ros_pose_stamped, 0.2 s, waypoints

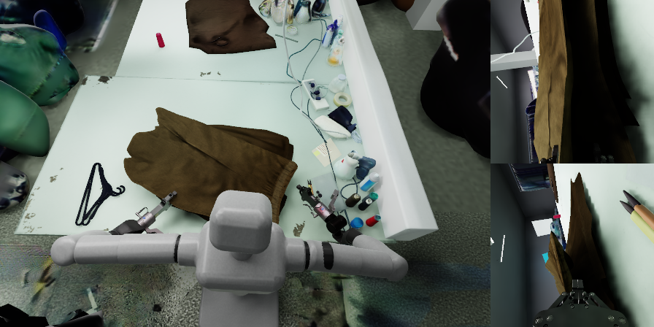R 401 -278 89, 79 59 -17, -24 3 -97, 0. L 303 347 109, 81 -55 -23, -13 21 -97, 56. Camera -149 -1 1288, 49 1 -87, 5 -100 2
right_pose: {position: {x: 0.4009, y: -0.2776, z: 0.0887}, orientation: {x: -0.654, y: 0.398, z: -0.237, w: 0.598}}
right_gripper: {position: 0.0000}
left_pose: {position: {x: 0.3033, y: 0.3471, z: 0.1093}, orientation: {x: -0.330, y: 0.710, z: -0.534, w: 0.319}}
left_gripper: {position: 0.0559}

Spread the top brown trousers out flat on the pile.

right_pose: {position: {x: 0.4007, y: -0.2774, z: 0.0897}, orientation: {x: -0.659, y: 0.392, z: -0.237, w: 0.597}}
left_pose: {position: {x: 0.2882, y: 0.2938, z: 0.1067}, orientation: {x: -0.338, y: 0.713, z: -0.546, w: 0.283}}
left_gripper: {position: 0.0565}
